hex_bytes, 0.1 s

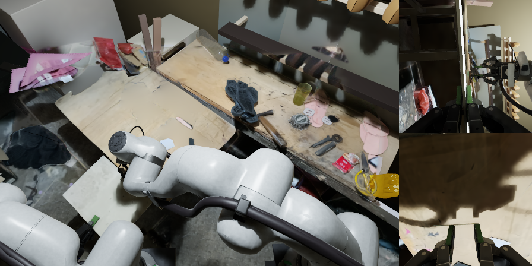R -205 1000 398, 18 97 16, -70 1 71, 27. L -454 1068 184, 50 -4 86, -3 -100 -3, 4. Camera 1046, -2 88 48, 100 2 0

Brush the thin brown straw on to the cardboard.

7B87E982180C7F3834ABE800800800800800800FFF
